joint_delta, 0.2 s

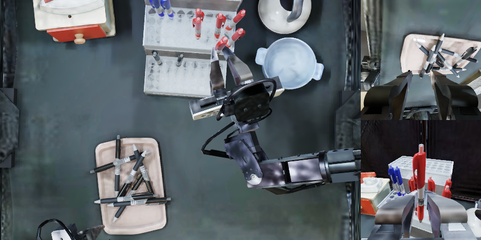R joints 11 5 25 -86 82 122, 128 -69 259, 95 28 -13, 28 -96 -2, 9. L joints -50 10 19 31 63 -83, -227 154 104, 27 -38 -88, 93 32 15, 26. Camera 1 1 852, 2 -1 -100, 1 -100 1

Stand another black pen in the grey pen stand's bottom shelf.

R455517509472457516491 L578511465432480622501
